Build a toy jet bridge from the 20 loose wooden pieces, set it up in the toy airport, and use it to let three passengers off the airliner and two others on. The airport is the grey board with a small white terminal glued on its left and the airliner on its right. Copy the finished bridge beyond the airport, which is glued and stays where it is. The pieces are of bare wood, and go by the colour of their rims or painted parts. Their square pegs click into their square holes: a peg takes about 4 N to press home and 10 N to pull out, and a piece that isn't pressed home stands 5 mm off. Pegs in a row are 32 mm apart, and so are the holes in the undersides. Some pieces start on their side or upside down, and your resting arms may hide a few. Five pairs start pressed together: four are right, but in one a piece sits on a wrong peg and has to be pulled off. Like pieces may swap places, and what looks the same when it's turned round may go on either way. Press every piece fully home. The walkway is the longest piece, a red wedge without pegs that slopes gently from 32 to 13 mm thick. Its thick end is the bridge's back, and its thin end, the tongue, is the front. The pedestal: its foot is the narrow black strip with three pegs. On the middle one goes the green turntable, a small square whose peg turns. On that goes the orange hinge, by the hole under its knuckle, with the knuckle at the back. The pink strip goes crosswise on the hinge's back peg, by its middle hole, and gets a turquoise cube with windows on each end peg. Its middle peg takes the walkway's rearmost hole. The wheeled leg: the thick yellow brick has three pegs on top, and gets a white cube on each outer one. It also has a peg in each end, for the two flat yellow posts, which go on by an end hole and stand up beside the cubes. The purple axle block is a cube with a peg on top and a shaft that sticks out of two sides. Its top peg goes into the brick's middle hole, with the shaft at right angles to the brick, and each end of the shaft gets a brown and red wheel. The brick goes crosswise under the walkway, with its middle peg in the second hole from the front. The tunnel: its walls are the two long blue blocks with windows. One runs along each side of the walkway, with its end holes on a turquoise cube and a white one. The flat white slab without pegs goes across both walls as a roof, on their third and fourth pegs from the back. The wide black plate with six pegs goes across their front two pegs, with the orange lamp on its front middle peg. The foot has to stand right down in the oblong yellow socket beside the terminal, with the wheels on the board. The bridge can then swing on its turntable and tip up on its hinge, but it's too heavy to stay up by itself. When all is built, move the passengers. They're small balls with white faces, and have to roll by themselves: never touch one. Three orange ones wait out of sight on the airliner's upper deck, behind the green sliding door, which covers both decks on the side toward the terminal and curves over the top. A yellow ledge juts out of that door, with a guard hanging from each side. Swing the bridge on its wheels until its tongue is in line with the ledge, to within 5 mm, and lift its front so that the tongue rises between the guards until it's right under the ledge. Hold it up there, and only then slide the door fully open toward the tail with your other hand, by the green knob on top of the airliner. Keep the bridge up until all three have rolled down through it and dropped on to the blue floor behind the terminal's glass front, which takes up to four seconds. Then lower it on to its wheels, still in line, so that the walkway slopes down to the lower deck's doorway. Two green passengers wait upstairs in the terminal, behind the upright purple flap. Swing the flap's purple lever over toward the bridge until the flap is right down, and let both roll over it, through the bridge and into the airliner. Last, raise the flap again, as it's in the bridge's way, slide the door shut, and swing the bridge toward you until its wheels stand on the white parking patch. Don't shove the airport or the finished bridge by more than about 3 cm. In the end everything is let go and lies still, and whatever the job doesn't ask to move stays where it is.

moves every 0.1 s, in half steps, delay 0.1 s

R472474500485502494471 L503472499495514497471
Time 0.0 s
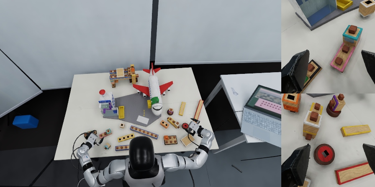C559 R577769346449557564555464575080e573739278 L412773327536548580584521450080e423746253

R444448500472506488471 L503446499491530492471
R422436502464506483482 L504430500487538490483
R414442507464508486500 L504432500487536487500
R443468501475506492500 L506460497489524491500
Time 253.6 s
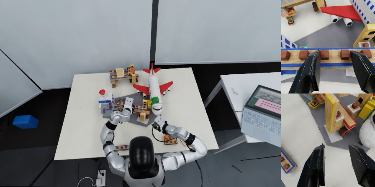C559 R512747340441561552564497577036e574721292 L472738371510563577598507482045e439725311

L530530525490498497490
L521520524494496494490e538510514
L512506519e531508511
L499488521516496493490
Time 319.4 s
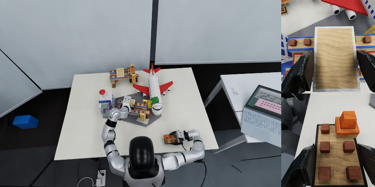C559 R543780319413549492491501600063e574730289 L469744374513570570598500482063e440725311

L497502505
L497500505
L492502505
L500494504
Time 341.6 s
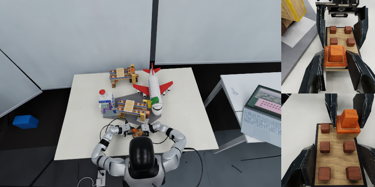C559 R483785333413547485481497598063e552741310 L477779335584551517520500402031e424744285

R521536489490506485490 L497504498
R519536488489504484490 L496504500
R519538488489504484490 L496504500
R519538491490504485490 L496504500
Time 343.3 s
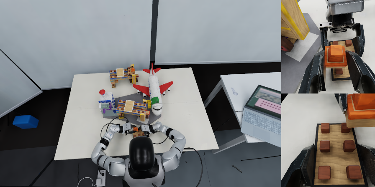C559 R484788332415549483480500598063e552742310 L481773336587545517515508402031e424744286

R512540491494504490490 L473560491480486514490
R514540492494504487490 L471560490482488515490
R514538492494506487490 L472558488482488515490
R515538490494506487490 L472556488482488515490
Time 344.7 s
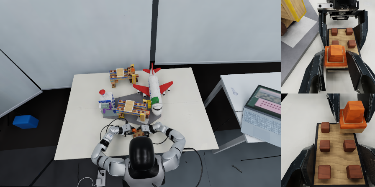C559 R483788332414548483480499598063e551743310 L478780335584552518521502402031e423744285

R496490502 L503484499
R499496502 L505482499
L506482501503502495490
L508482502503504495490
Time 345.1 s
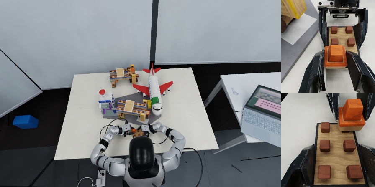C559 R483788332414548483480499598063e551743310 L477780335582554518522500402031e423743284

R501498503500502500517 L508482502506504494490
R501498503500502500517 L508484502505504496490
R499496502499500502513 L507484504505502496490
R495494501 L508486502505502496490
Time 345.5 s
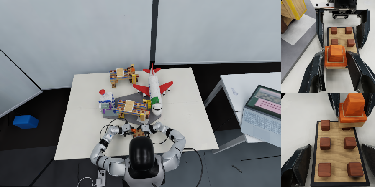C559 R484789332415550484481499598078e551743310 L477779335582554518521500402031e423743284

R496496502 L508486502503502495490
R497498501 L505490503
L502496501
R509478501
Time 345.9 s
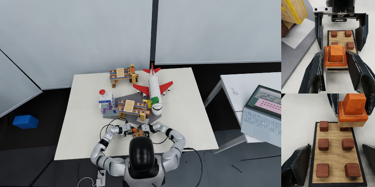C559 R484789333414549484481499598079e552742310 L478778335583552518521501402031e423743285

R521460503
R540446503500508500500 L517492487499500497490
R549440503500514500500 L535482472500500493490
R535456500500512500500 L534484474499500495490
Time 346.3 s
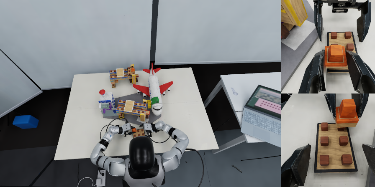C559 R489783333414550486484499599079e557738309 L479777334584551518521501402031e423743284

R535470495499518502500 L536494470497500494490
R547480495499528502500 L541506466497500494490
R542484499500522500500 L533508471497502494490
R532482498501520503500 L520514482
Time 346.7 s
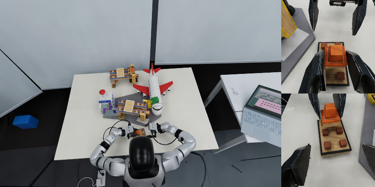C559 R498778333414550497496499600079e565732304 L485775330586547518521500402031e422744282

R531484499501520503500 L506518494
R542484499500524500500 L501522494
R523486500501514503500 L499520495
R519488500499512502500 L500514493
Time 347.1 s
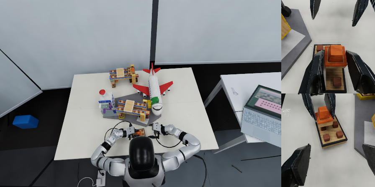C559 R504776333414550508509499600079e570728299 L487777329587546518521499402031e423745282

R519492500500512500500 L501510494
R523492500500512500500 L501508494
R519494500500510500500 L501508494
R518494501500510500500 L501508494
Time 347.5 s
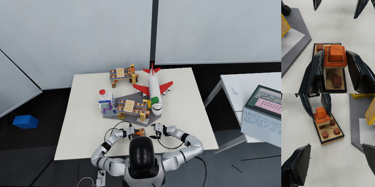C559 R507774333414550513515500599079e572726296 L487777329587546518521499402031e423746282

R519494500501510498500 L500506496
R519496500500510500500 L501504498
R514496499500508500500 L501502498
R510498499
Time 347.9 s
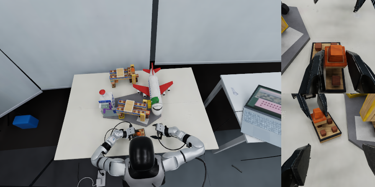C559 R509773333415549518520499598079e573724294 L487778328587546517520499402031e423746282

R507500500
R505502499
R504502500
R504502500
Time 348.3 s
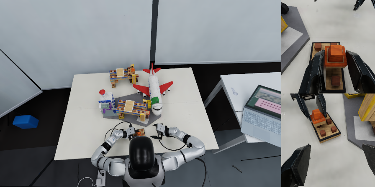C559 R510773333415549519521499598079e573723294 L487778328587546517520499402031e423746282

R505502499
R505502499
hold
hold
hold
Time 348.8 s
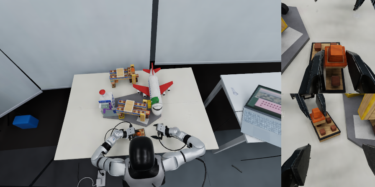C559 R510773333415550519522499598079e573723294 L487778328587546517520499402031e423746282

hold
L498500499
L498504499
L498508499
L500508500
L499510502
L501508503
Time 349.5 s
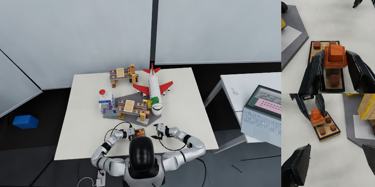C559 R510773333415550519522499598079e573723294 L487779328587547517520499402031e423746281

L501506503
L502508501
L500508500
L500508500
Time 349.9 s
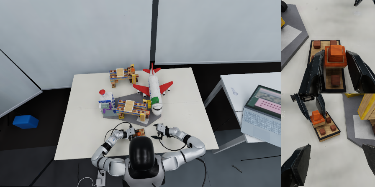C559 R510773333415550519522499598079e573723294 L487780328587547517520499402031e424747281

L500504500
hold
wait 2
L498510499497498501490
L495516497498498503490
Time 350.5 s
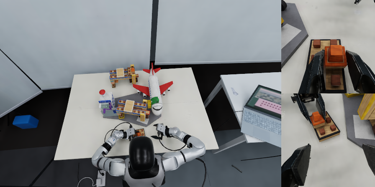C559 R510773333415550519522499598079e573723294 L487781328587547517520499402031e424747281

L493518496497500505490
L492522493494500506490
L490526494493498508490
L490528494493498508490
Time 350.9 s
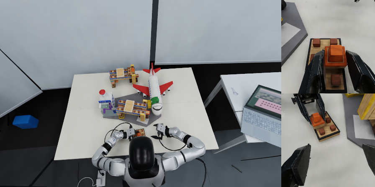C559 R510773333415550519522499598079e573723294 L487782328587546517520499402031e424747281

L490530494493498508490
L490524494493498508490
L491524492493498508490
L492524493493498508490
